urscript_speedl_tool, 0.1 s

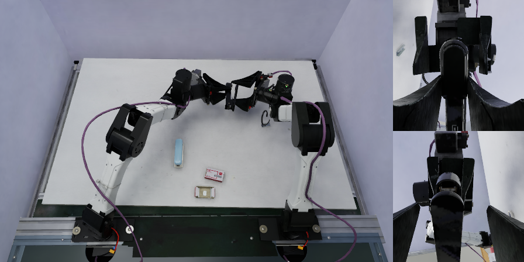R 149 815 662, -89 10 45, -4 96 -28, 84. L 118 806 656, 91 15 38, 4 -96 27, 29. Camera 946, 0 86 51, 100 0 0

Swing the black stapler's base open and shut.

speedl(in_tool([0.008, -0.002, -0.074, -0.01, 0.02, -0.02]), a=5) # right
rq_move(27) # right
speedl(in_tool([-0.005, 0.004, -0.004, 0.00, 0.00, 0.00]), a=5) # left
rq_move(255) # left
